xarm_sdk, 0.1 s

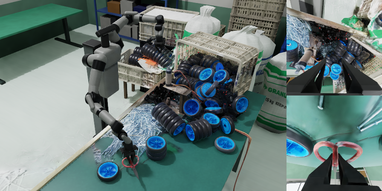R 517 -438 56, 31 -23 -92, 60 80 0, 16. L 232 392 424, 9 16 -98, -26 96 14, 44. Camera 1174 -1282 1287, -46 69 -56, 83 56 0
right.set_servo_cartesian([517.4, -438.4, 56.0, 179.9, 22.5, 143.3])
right.set_gripper_position(150)
left.set_servo_cartesian([231.6, 392.1, 424.3, 172.1, 7.4, -166.1])
left.set_gripper_position(415)

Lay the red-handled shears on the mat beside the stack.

right.set_servo_cartesian([511.7, -434.4, 42.0, 179.6, 21.3, 141.8])
right.set_gripper_position(0)
left.set_servo_cartesian([231.6, 392.1, 424.3, 172.1, 7.3, -166.1])
left.set_gripper_position(419)
